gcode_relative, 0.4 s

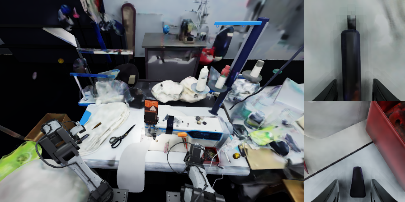R 232 -290 14, 54 -30 -79, -48 -88 0, 35. L 303 489 41, 25 -24 -94, -65 -76 2, 38. Camera -120 -37 882, 70 4 -71, 5 -100 0

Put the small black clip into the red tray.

T1 G91 G1 X-5.4 Y1.6 Z-5.3 A0.2 B1.3 C0.1 S35.0
T2 G91 G1 X-12.1 Y10.9 Z44.8 A0.0 B-0.1 C0.1 S38.4
